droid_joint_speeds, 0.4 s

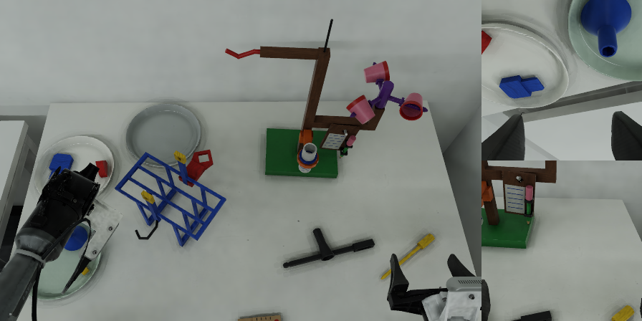R joints -4 14 -14 10 24 -10, 190 -296 213, 94 -2 -34, -1 -100 2, 87. L joints -12 83 -62 26 60 95, 321 324 173, 33 37 -87, -87 48 -12, 48. Camera -12 5 912, 50 0 -87, 0 -100 0

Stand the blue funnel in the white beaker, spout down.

[0.00, 0.00, 0.00, 0.00, 0.00, 0.00, 0.00, 0.27, 0.16, 0.02, -0.24, 0.00, 0.13, 0.45]
